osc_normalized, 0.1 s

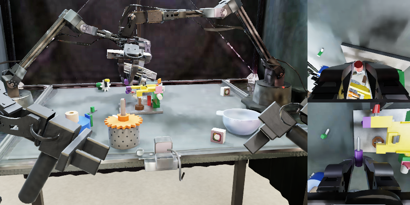R 24 77 131, -1 11 -99, 3 -99 -11, 14. L 129 49 51, -56 27 -78, 0 -94 -33, 13. Camera -1022 106 369, 95 -11 -30, -12 -99 0

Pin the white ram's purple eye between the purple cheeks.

[0.000, 0.000, 0.000, 0.000, 0.000, 0.000, 1.00, -0.004, 0.000, 0.007, 0.035, -0.018, 0.027, 1.00]
